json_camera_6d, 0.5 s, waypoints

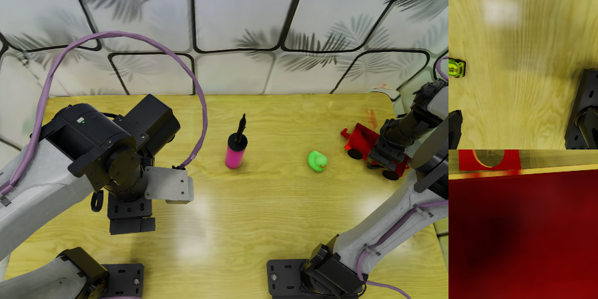R 411 12 770, -5 42 90, -56 73 -38, 78. L -153 90 530, -6 41 91, 10 91 -40, 89. Camera 700, 5 -40 -91
{"right": {"position": [0.411, 0.012, 0.770], "rotation": [0.824, 0.530, -0.198, -0.564, 0.735, -0.377], "gripper": 0.078}, "left": {"position": [-0.153, 0.090, 0.530], "rotation": [0.993, -0.072, 0.096, 0.105, 0.911, -0.400], "gripper": 0.089}}

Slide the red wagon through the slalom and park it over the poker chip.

{"right": {"position": [0.426, 0.017, 0.766], "rotation": [0.792, 0.574, -0.208, -0.607, 0.706, -0.364], "gripper": 0.090}, "left": {"position": [-0.153, 0.090, 0.530], "rotation": [0.993, -0.072, 0.095, 0.104, 0.911, -0.400], "gripper": 0.090}}
